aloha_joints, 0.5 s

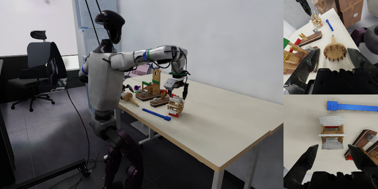R joints -95 -84 89 6 -60 -74 15, 261 -245 102, 12 3 -99, -21 98 1, 75. L joints 8 49 -16 -12 -7 -33 -57, 150 66 44, 9 -92 -37, -91 8 -41, 73. Camera -405 -848 424, 55 76 -33, 81 -59 0
[0.146, 0.856, -0.272, -0.209, -0.118, -0.571, -0.993, 0.89, -1.652, -1.462, 1.560, 0.108, -1.049, -1.291, 0.257, 0.91]

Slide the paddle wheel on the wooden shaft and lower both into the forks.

[0.104, 0.802, -0.323, -0.153, -0.055, -0.562, -0.976, 0.61, -1.607, -1.440, 1.570, 0.103, -1.090, -1.221, 0.229, 0.57]
